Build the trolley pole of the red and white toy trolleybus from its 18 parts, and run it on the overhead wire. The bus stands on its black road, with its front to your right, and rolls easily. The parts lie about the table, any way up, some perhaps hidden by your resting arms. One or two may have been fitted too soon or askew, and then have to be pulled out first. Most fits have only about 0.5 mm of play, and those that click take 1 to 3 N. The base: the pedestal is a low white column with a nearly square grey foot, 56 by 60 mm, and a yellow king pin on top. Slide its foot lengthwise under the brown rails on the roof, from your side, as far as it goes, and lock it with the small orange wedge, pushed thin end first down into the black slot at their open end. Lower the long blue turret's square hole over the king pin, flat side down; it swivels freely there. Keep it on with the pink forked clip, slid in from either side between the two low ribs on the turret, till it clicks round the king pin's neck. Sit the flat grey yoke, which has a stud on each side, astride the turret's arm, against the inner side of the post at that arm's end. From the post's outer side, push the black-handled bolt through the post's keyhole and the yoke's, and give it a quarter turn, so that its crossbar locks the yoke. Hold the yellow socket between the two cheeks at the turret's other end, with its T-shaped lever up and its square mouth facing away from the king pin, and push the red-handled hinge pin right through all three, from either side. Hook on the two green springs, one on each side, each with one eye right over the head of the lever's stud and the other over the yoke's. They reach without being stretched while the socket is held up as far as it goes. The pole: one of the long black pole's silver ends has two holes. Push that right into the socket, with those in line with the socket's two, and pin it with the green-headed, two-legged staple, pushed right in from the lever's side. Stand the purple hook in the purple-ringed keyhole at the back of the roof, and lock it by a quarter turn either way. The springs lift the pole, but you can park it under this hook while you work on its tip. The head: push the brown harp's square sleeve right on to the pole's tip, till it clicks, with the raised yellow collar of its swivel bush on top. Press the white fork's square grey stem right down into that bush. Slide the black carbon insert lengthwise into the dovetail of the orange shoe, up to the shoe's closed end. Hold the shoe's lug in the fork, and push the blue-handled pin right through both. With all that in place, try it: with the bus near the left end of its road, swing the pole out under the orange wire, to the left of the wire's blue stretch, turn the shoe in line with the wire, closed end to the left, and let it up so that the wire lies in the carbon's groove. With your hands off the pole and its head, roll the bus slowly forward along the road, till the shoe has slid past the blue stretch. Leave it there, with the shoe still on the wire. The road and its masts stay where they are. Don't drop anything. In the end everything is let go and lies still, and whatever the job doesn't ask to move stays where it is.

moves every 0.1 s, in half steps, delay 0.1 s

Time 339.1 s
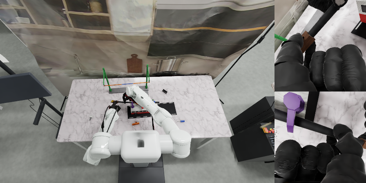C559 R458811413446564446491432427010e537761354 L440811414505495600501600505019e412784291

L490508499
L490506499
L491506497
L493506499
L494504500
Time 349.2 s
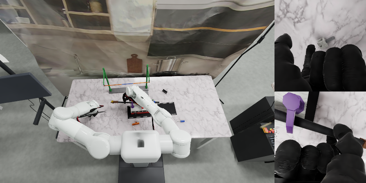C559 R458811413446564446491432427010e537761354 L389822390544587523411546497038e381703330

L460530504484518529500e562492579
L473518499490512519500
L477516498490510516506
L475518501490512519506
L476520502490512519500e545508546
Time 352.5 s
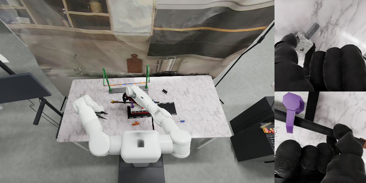C559 R458811413446564446491432427010e537761354 L374842389513599499402513516027e405714357

L503502500500500500475
L503500500500500500482
L503500500500500500482
L503500500500500500482
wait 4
L500486500
L500470500
L499462501
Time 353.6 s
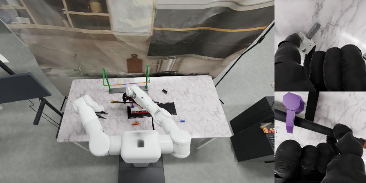C559 R458811413446564446491432427010e537761354 L375841389513599499402513517021e405713357

L497460500
L496476499
L494490500
L496498499
hold
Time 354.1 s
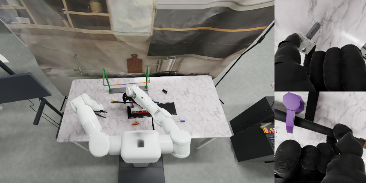C559 R458811413446564446491432427010e537761354 L375835390513599499402513517021e404707355

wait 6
L507492513511494491490
L516486527524488484490
L523482533529486481490
L525482535529488481490
L525480535529488481490
L525480532528486480490
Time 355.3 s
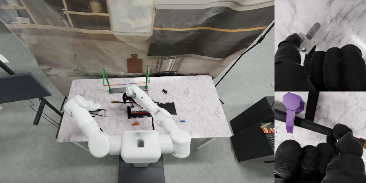C559 R458811413446564446491432427010e537761354 L378832396525594522403524511021e397705350

L525482532528486480490
L523482533528488482490
L523482533528488482490
L526482533529486481490
L525482532528486480490
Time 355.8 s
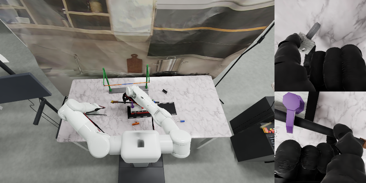C559 R458811413446564446491432427010e537761354 L383827405536580548407537507021e390705343

L525484532526488481490
L523484531528488482490
L525484529526488481490
L523486528526486481490
L523486531528486482490
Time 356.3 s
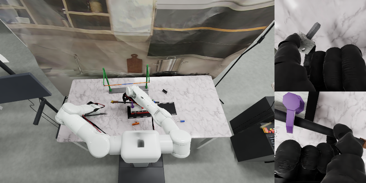C559 R458811413446564446491432427010e537761354 L389822414541558571414550508021e385709339

L525486529526488481490
L522486529526488481490
L519486532526486481490
L520486531526486481490
L520486531528486482490
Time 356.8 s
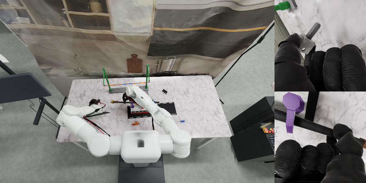C559 R458811413446564446491432427010e537761354 L394817422539531587422561513021e384715338

L520486531528486482490
L522488529524488484490
L518490525521490487490
L515492519517492488490
L509500511508496494490
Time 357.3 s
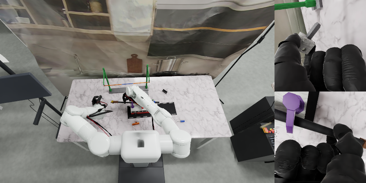C559 R458811413446564446491432427010e537761354 L399813429531505595430568520021e386721341

L507498510507498496490
L507496510508496494490
L509496511510494493490
L510496513510494493490
L510496513508496494490
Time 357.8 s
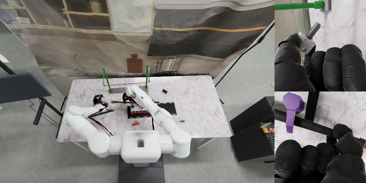C559 R458811413446564446491432427010e537761354 L400812432528495596433571523021e388724342

L507496510508496494490
L503498506506498497490
hold
hold
hold
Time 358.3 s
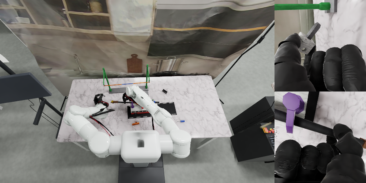C559 R458811413446564446491432427010e537761354 L401811434526490596434571525021e388726342

hold
Le487518482
Le474536461
L494502497e471546450
L496502499e473550447
L491500497e476556441
L483502492e477560434
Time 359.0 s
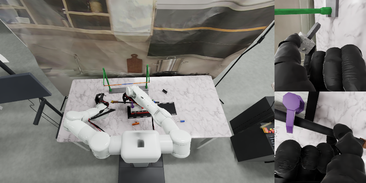C559 R458811413446564446491432427010e537761354 L404811435527489596436573526021e384734336

L477502492497498506490e482564430
L480498495499498507490e486574423
L480494498e490588413
L476492496500498506490e495600401
L469492495500496508490e502614388
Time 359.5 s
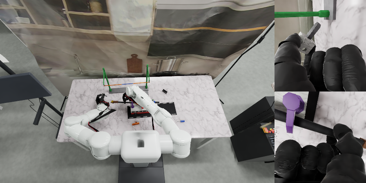C559 R458811413446564446491432427010e537761354 L406812434527489596437574526021e383741330

L460490495500496508490e510626377
L453488494500494508490e520638367
L445488491500494511490e532650356
L433488489500492511490e545660346
L422488486499488513490e560672339
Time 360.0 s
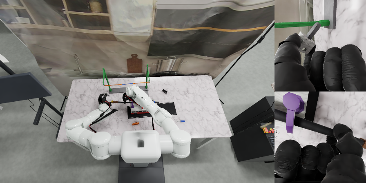C559 R458811413446564446491432427010e537761354 L412812436530488595440575528021e384748326

L411490483499486516490e576680331
L398490480499484516490e591690324
L385494478498482517490e608696321
L371496473496480518490e628702318
L358500469495476520490e647706314
